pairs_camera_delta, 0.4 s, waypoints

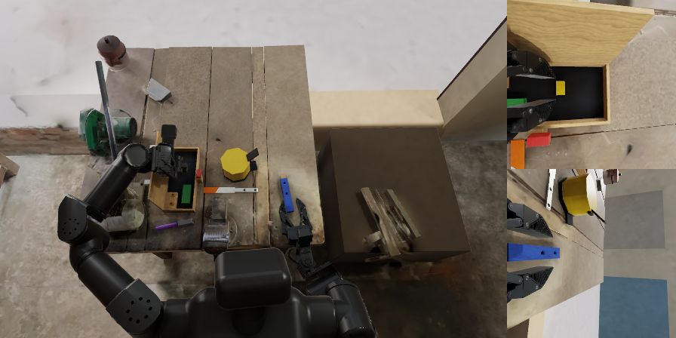R 139 126 1218, -15 -80 58, 99 -14 6, 47. L -297 3 1275, -3 15 99, 100 3 3, 35. Camera 1265, 0 -41 -91

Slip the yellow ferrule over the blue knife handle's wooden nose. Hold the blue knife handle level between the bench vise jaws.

R: position x=+1 y=+7 z=+17 rotation rx=+0.0 ry=+0.1 rz=+0.0 grip=-1 | L: position x=+0 y=+4 z=+19 rotation rx=-0.1 ry=+0.0 rz=-0.2 grip=+1
